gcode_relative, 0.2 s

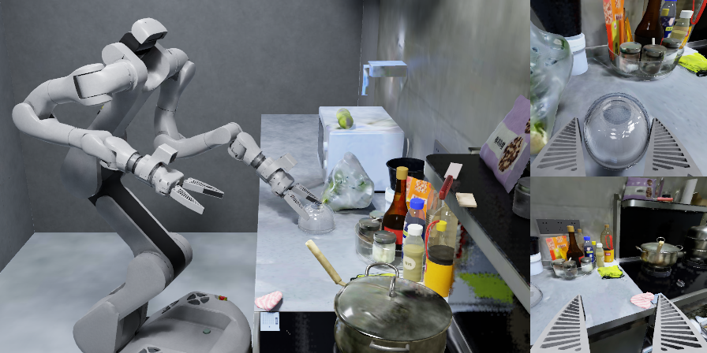R 346 -265 222, 94 -1 -34, 0 -100 3, 119. L 540 142 62, 80 -3 -60, -5 -100 -1, 119. Camera 1023 -1664 864, -32 88 -34, 94 34 0

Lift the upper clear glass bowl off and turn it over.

T1 G91 G1 X-0.1 Y1.0 Z-0.3 A-0.1 B0.0 C0.2 S119.2
T2 G91 G1 X0.6 Y0.1 Z0.3 A0.0 B0.0 C0.0 S77.0
